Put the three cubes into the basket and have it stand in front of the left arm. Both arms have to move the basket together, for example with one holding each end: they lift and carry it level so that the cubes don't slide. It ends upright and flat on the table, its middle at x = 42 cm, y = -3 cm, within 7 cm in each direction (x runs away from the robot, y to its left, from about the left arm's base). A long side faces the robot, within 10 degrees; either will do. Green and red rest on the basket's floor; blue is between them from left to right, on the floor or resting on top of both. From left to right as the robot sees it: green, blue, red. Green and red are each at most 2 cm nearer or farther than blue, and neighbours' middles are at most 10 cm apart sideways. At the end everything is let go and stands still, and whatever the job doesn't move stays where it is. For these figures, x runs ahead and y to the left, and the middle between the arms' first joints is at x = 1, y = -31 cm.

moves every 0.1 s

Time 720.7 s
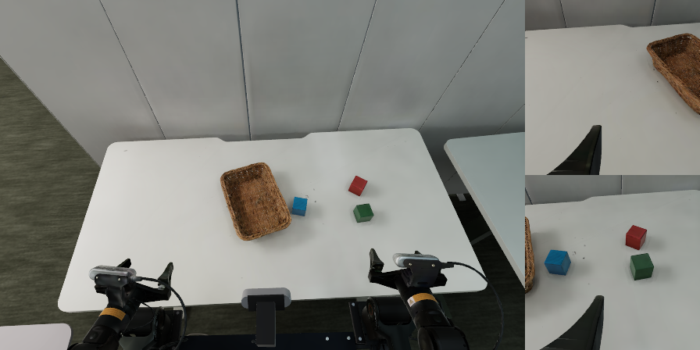C557 R579673309503550587600504494101 L428671303511549587599498489102

R510499506501505498477
R519498512502510496477
R531499518503516493489
R538499522504519491500
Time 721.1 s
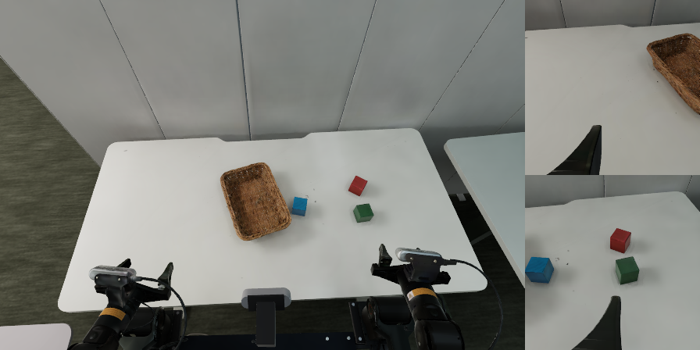C557 R583673311511549586599501486078 L428671303511549587599498489102

R542498523504519488500
R542496524505518486500
R529495517504512489500
R525495520503509488500
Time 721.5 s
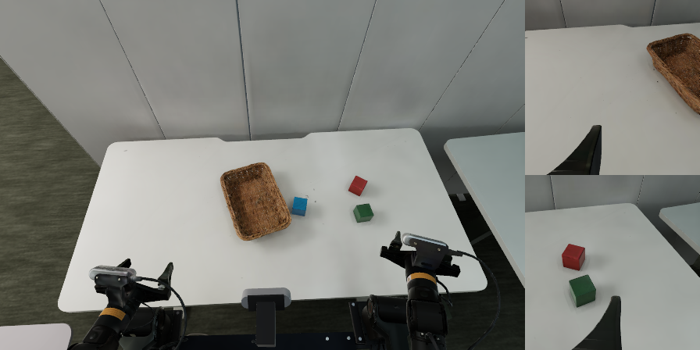C557 R595674318535544583594490466078 L428671303511549587599498489102

R527496526502508485500
R523497524501506487500
R515502528500500488500
R510508534497495489500
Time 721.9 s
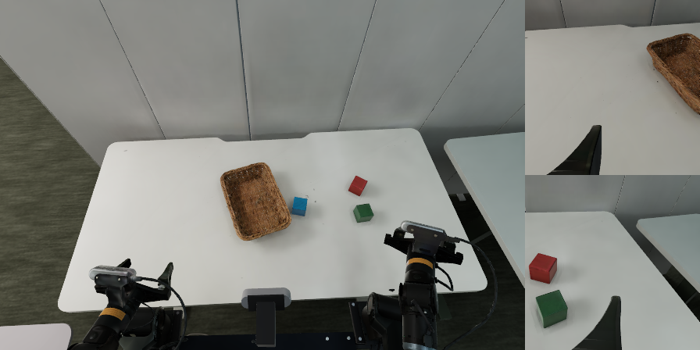C557 R603675327546538580589476460078 L428671303511549587599498489102

R507512536496493489500
R501517535494490493500
R496523534493488497500
R494524529492489499500
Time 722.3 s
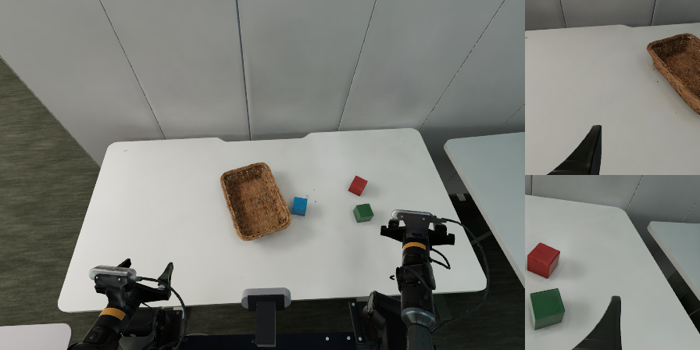C557 R604682337541542581590467472078 L428671303511549587599498489102

R491527526492488502500
R488531525491487505500
R490524520493489505500
R488524518493488507500
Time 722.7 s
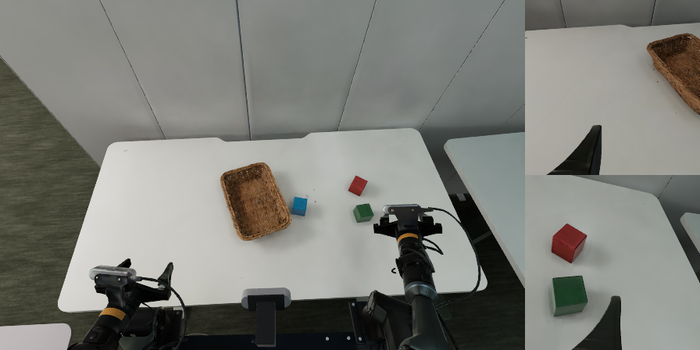C557 R601692344529552580594469486078 L428671303511549587599498489102

R487527519492487510500
R483532519490486513500
R481534517490486515500
R481536514490488515500
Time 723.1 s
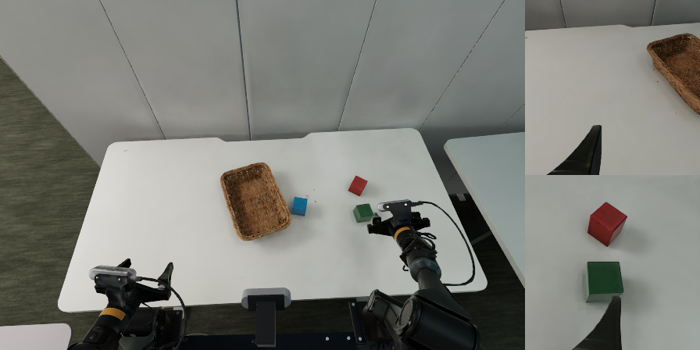C557 R596704349510566575598481503078 L428671303511549587599498489102

R483534512491490514500
R487525509493492511500
R492521509495495508500
R495518508496497505500
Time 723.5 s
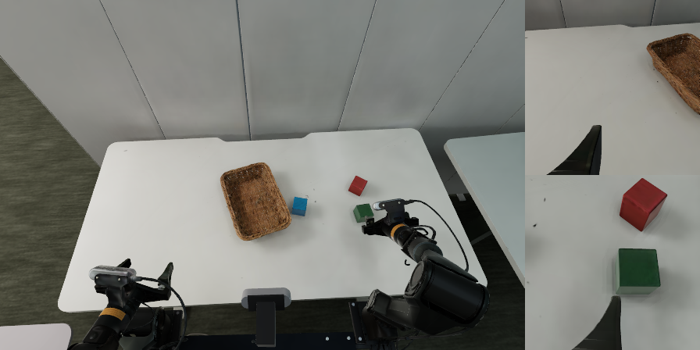C557 R592714352496573568599494512078 L428671303511549587599498489102

R497517508497498504500
R497513508498498502500
R496510508
R496508507500498502500
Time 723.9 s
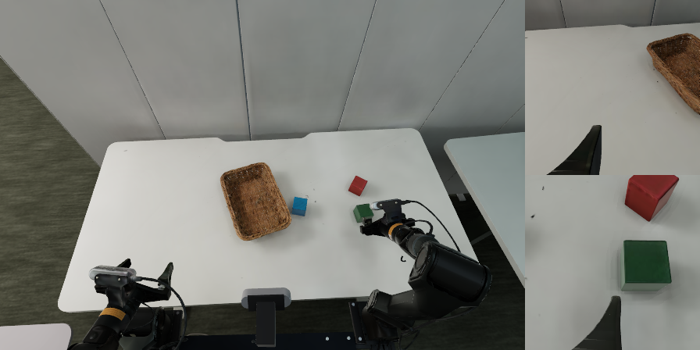C557 R592719353494576565599497512078 L428671303511549587599498489102

R497507507
R497507507500498502500
R497506507500498502500
R497505506
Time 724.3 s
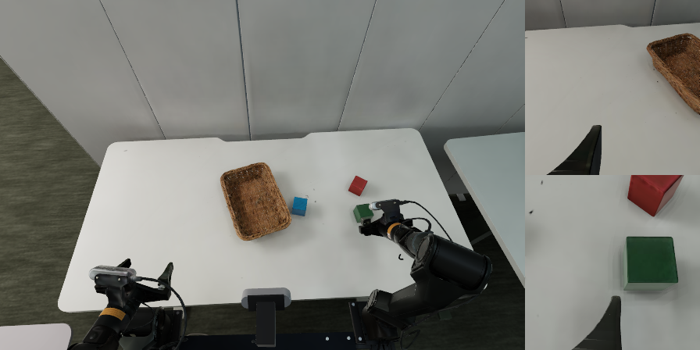C557 R591721353493577564599499513078 L428671303511549587599498489102

R497502505
R497500505
R497499504
R497499504
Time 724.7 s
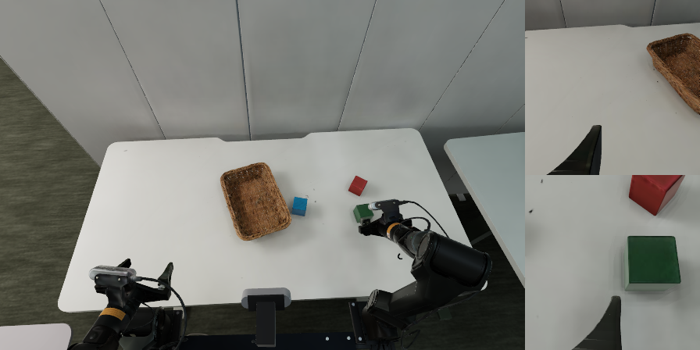C557 R591722354492577564599499513078 L428671303511549587599498489102

R498499504
R498499504
R498499503
R499499502
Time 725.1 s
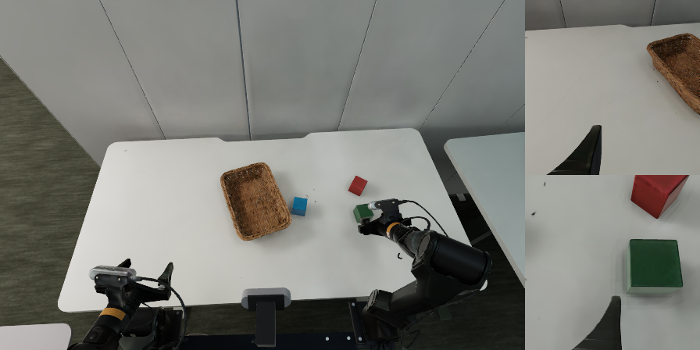C557 R591722355491576564599500514078 L428671303511549587599498489102

hold
hold
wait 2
R498508507
R497515515
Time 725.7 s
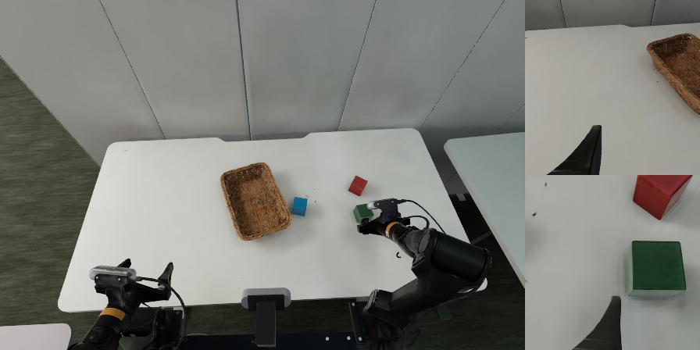C557 R590724356490576564599500514078 L428671303511549587599498489102

R497520519
R499518519
R499515516
R499512513
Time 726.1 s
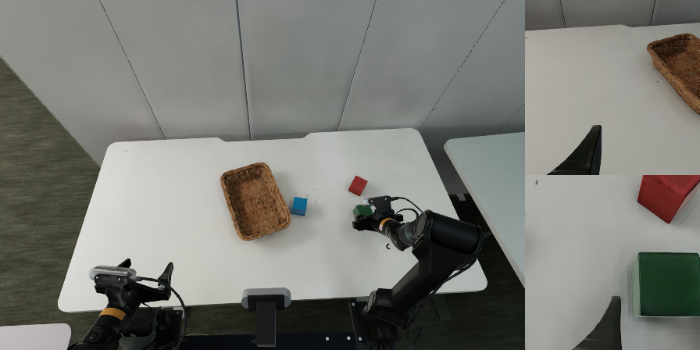C557 R589730361490576564599500514078 L428671303511549587599498489102

R499510510
R499508508
R500507507
R500506507
